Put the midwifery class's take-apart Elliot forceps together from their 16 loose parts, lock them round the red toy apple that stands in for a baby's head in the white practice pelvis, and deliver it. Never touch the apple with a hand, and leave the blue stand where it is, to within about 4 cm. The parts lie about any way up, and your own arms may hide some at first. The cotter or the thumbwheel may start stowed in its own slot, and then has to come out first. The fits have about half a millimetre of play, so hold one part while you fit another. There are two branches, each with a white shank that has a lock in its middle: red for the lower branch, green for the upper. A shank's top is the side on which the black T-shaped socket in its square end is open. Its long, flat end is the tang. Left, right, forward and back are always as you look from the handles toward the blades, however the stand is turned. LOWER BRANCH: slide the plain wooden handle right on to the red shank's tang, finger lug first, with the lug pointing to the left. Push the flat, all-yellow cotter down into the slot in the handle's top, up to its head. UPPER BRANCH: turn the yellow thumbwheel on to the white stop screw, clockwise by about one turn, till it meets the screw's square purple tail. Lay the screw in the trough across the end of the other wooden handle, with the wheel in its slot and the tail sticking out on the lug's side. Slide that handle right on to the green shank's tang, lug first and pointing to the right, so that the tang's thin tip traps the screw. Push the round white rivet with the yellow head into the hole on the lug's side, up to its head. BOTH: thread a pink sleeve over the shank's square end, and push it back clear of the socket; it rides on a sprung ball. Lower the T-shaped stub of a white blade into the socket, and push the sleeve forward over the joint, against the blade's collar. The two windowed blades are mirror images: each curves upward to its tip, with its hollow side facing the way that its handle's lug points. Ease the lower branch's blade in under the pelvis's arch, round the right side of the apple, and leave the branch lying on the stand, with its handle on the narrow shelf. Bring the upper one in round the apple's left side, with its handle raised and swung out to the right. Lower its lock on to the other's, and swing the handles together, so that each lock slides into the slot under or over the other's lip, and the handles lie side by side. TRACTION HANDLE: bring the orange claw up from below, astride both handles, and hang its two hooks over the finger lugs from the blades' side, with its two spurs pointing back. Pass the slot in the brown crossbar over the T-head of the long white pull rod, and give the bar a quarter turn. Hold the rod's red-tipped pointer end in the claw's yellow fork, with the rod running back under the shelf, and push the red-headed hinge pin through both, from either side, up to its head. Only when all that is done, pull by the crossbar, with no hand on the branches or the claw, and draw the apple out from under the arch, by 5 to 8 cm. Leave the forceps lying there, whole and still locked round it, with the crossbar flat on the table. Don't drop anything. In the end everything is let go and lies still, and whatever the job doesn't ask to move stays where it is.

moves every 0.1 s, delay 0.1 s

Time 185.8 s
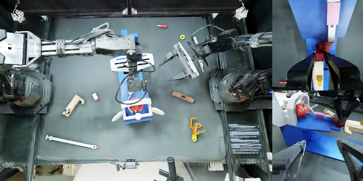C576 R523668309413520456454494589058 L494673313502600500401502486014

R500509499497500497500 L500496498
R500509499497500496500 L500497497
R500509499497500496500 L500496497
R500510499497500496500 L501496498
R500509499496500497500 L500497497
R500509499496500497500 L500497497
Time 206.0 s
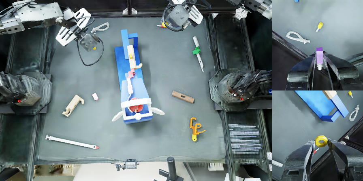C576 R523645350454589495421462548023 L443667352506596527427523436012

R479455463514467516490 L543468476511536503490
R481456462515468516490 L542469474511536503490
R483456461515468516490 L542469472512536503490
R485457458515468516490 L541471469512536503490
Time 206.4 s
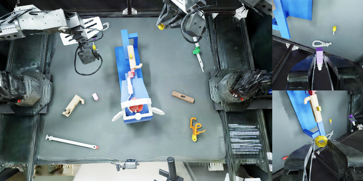C576 R516629335441579488420440498023 L458656343518592535404524485012

R485458457515468517490 L541470468513535503490
R486462458516470517490 L539470466513535504490
R487465458515472517490 L539470465514535504490
R485476463512478514490 L538469463515535503490
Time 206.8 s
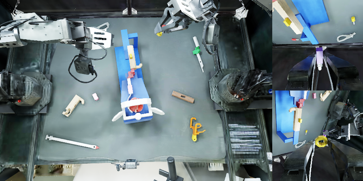C576 R512617321432570478442431457023 L472646332529588538407517533012

R483486469509483512490 L537468462515534503490
R480499480505490507490 L536468461516534503490
R480508488501496503490 L535467461516533502490
R487510495 L533469464516531502490
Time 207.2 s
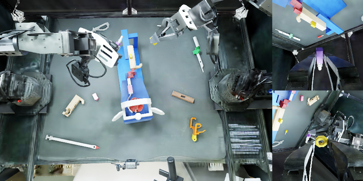C576 R508613313428565474457430443023 L483638321540583539426504567012

R493508497 L530470466516529502490
R497506499 L526475472514523501490
R498505499 L522479477511518500490
R498505499 L514486487507510500490
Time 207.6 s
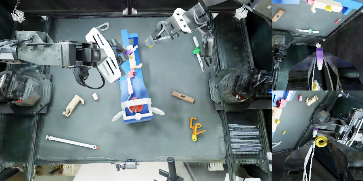C576 R506614312428564474457430443023 L492629311551578538453488588012

R499504498 L508490494503504499490
R498504498 L504494497
R498504498 L503496497
R499505499 L500496498
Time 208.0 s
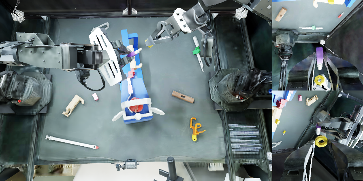C576 R506614312428564474457430443023 L494627310553576538459484590012

R499505499 L498496498
R499504499 L499497498
R499504499 L499497498
R499504499 L499496498
R499504499 L498495498
R499505499 L499495498
R499504499 L499496498
R499504498 L499496499
R499504499 L499495498
R499504499 L499496499
R499504499 L499497500
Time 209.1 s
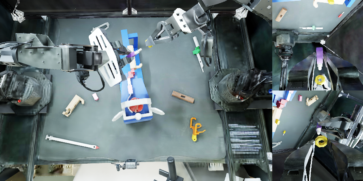C576 R506614312428565474457430443023 L494627309553576538459484590012

R499504499 L500498499
R499504499
R499504499
R499505499 L500498500
R499504499 L499498500
R499505499 L500498499
R499504499 L500498500
R499504499
R499504499
R497505498499501501490 L499499498
R496506498500503502490 L498498496
R495504497501503503490 L498498497
R496503496501504504490
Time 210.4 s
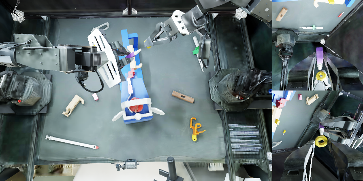C576 R505616312427564476457429444023 L494626308553576538459484590012

R496502497501504504490
R496502497501504504490
R496503498501504504490
R496503498501504504490
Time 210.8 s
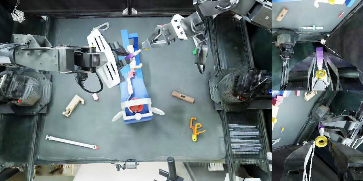C576 R503617311423560480458428444023 L493626308553576538459484590012

R497502498500503503490
R498501498
R498504500498501499490
R497508500
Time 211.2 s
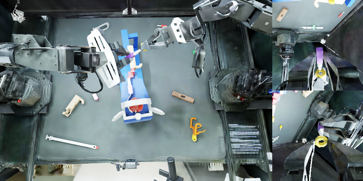C576 R502617311420558483459428445023 L493626308553576538459484590012

R497507500
R498506500
R499504500
R499503500
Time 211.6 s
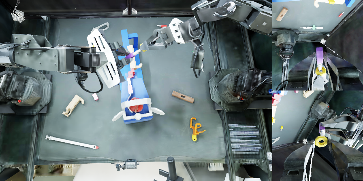C576 R502618311421559483458427445023 L493626308553576538459484590012

R499502500
R499502500
R499502500
R499502500
R499502500
R499502500
hold
R499502500
R499502500
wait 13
R501491497500499502490
R502480495500499504490
R502481495500499504490
R501485497500499503490
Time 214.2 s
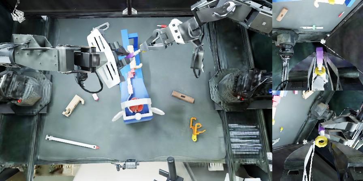C576 R502617310420558482459426446023 L493626308553576538459484590012

R499497500500500501490
R498506501500500499490
R498506501
R499504501
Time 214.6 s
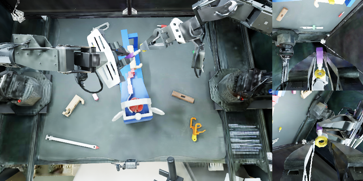C576 R501618310421558481459426447023 L493626308553576538459484590012

hold
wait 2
R500493499501501502490
R499485498502502504490
R500485497502501503490
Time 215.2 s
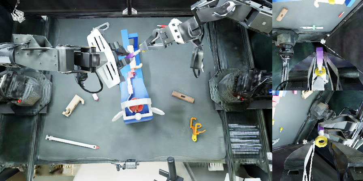C576 R501617311420558483458426447023 L493626308553576538459484590012

R500489497502500502490
R499498499501500500490
R498506499500499499490
R496507499
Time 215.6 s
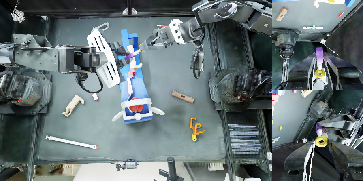C576 R501617310420558483458427447023 L493626308553576538459484590012

R495506498
R495505498
R495505497
R496503497
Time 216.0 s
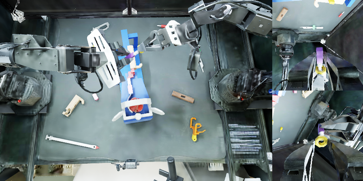C576 R500619310420558483458427447023 L493626308553576538459484590012

R497502497
R498501497
R499501498
hold
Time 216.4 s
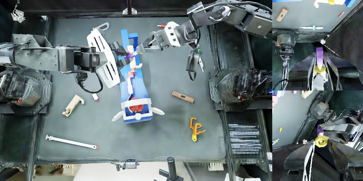C576 R499619310421558483458427447023 L493626308553576538459484590012

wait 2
R499500499500499499490
R498501499
R497502499499498498490
R497502498499498497490
R497502499499497497490
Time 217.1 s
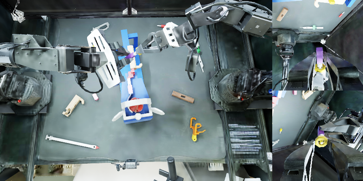C576 R498620309422559481457427447023 L493626308553576538459484590012

R497501499499497497490
R498500499483511495490
R497500500468525491490
R498499500459533489490
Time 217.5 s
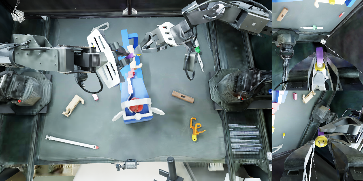C576 R498621309423561479450423461023 L493626308553576538459484590012

R498499499459534489490
R498498499458534490490
R497498499458534490490
R497499499458534489490
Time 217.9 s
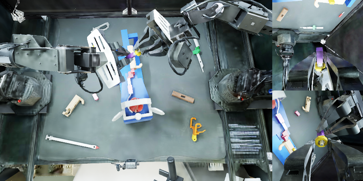C576 R498621309424561479436429530023 L493626308553576538459484590012

R497498499458534489490
R497498500458534490490
R497497500458534490490
R497498501458534490490
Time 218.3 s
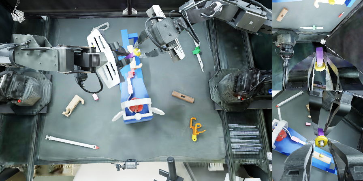C576 R497621309424562479459478588023 L493626308553576538459484590012

R496498501458534490490
R497497501458535490490
R497498501458535490490
R497498502458535490490
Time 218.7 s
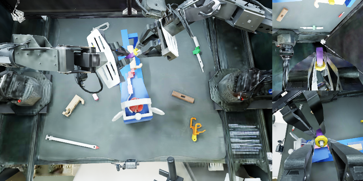C576 R497621309424562479503535593023 L493626308553576538459484590012

R497498503459534491490
R497498502459534491490
R497499502458534491490
R497499503474522494490
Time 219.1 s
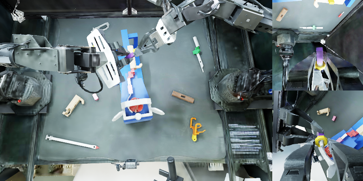C576 R497621309424562479541570558023 L493626308553576538459484590012

R498498502490509498490
R498499503
R498499502
R498499503
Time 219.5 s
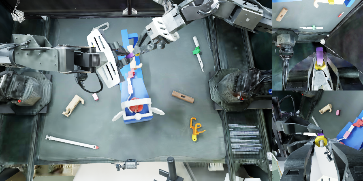C576 R496621309424562479551576540023 L493626308553576538459484590012

R498499502
R498499503
R498499502
R498498502
R498499503
R498498502
R498499503
R498499503
R498499503501500501514
R498499503501500501512
R498498502501500501510
R500497502 L498502500
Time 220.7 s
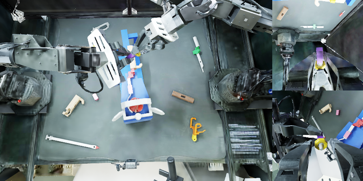C576 R496622309425562478552576539034 L494626308554575537459485590012

R500497502 L498502501
R500496502 L498501501
R500496502
R500497502
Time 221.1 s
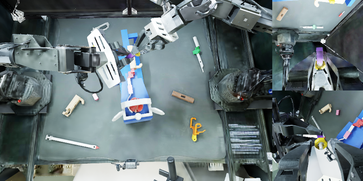C576 R496622309425562478552576539034 L493626308553576538459484590012

R500496502
R500497502
R500496502
R500497502
R500497502
R500496502
R500497502
R500497502
R500496502
R500496502
R500497502
R501498500515489504500
R502499498528478508500
R502500497535472510500
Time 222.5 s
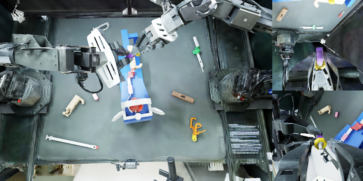C576 R496622310424562479542570558034 L493626308553576538459484590012

R502499496536470510500
R501499497536470509500
R501500497536470508500
R501499497536470509500
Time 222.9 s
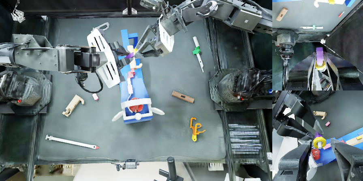C576 R496622310424562480509541591034 L493626308553576538459484590012

R501498496535470509500
R501497496535470509500
R501497496535471509500
R501498496536470510500
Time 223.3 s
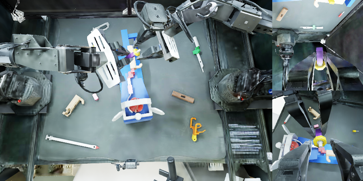C576 R496623309424562480470494595034 L493626308553576538459484590012

R501497495536470510500
R501499496535471509500
R501500495534471508500
R501500495534470508500
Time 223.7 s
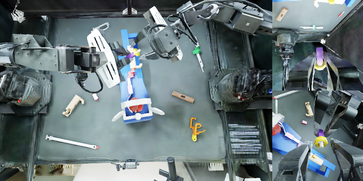C576 R496622309424562480440444557034 L493626308553576538459484590012

R502501496535470508500
R502501496534471508500
R502501495534471509500
R501501495534471509500
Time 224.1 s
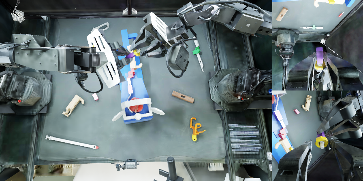C576 R496622309424561480438422498034 L493626308553576538459484590012

R501501495534471508500
R501501495520482505500
R502501495507493501500
R502501496
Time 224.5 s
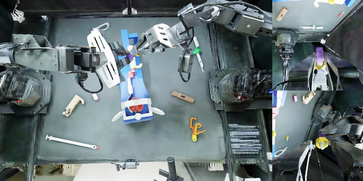C576 R496622309424561480449424460034 L493626308553576538459484590012

R502501496
R501501496
R502501496
R502501496
R502501497
R502501496
R501501496
R502501496
R501501496
R501501496
R502500496
R502500495
R503500496
R502501495
R501502496
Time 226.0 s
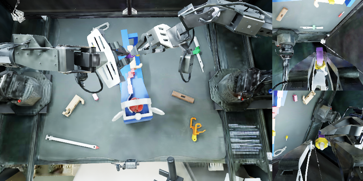C576 R496622308424561480450424459034 L493626308553576538459484590012

R501502497
R501502497
R501502497
R501502497
R501502497
R501502498
R501502498
R501502498
R501502498
R501501498
R501502498
R501502499
R501501499
R501501498
hold
R500502499499500500495
R501501499499500500495
R501501499499500500494
R501500500499500500494
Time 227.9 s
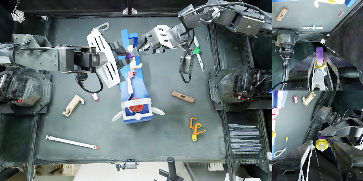C576 R496623308424561479449424460029 L493626308553576538459484590012

R500500500499500500494
R501500500500500500494
R501500500500501500494
R501500500500501500494
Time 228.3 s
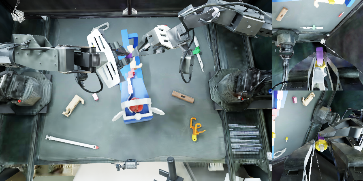C576 R496622308424561479450423460024 L493626308553576538459484590012

R501501501499501499495
R500501501499501499495
R501500501499500500507
hold
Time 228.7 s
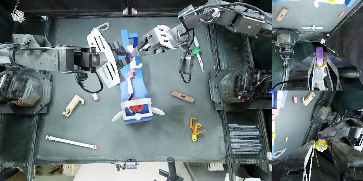C576 R496622307424561479450423460024 L493626308553576538459484590012

hold
hold
hold
hold
